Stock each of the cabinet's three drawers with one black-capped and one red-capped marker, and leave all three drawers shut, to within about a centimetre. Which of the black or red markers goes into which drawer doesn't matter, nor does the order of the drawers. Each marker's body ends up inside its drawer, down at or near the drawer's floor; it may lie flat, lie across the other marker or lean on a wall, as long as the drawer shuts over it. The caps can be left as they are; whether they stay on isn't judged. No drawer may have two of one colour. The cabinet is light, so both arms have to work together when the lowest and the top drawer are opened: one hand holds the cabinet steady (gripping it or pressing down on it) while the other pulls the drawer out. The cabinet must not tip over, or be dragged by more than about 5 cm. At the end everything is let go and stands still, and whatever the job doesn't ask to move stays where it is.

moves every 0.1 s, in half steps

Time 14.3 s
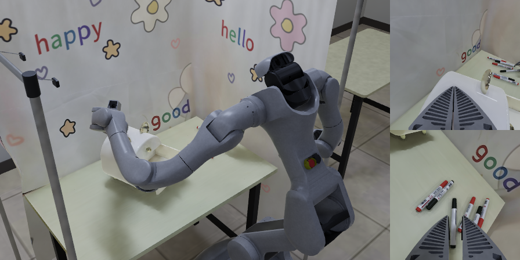C534 R527815701445576533503462592029e623762606 L422771652508566575599500489000e454715517

R506516505
R497534510500504497500
R486548514
R479540519500502500495
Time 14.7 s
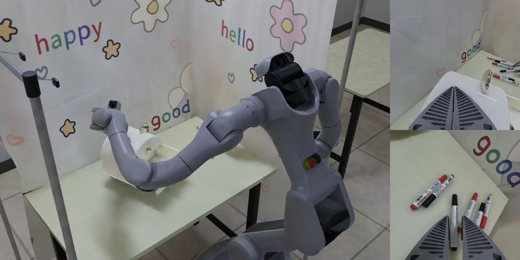C534 R526822704447577535505462592028e621762606 L422771652508566575599500489000e454715517

R476530516502502501495
R482518509502500501494
R487508503
R493502502500500500478
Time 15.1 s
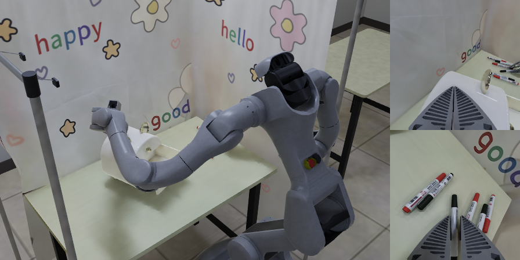C534 R524826705446577535505461592017e618763607 L422771652508566575599500489000e454715517

R494500501500500500480
R499498502500500500488
R500500500500502500488
R500500500500502500489
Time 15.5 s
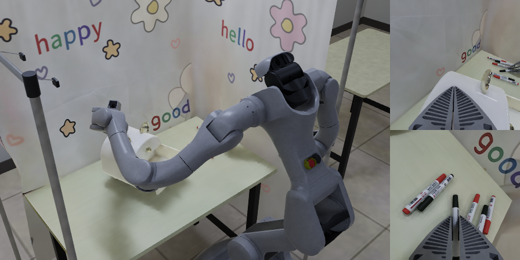C534 R523826705446577535505461592013e618763607 L422771652508566575599500489000e454715517

R502488501
R503476503
R503454503
R502438504
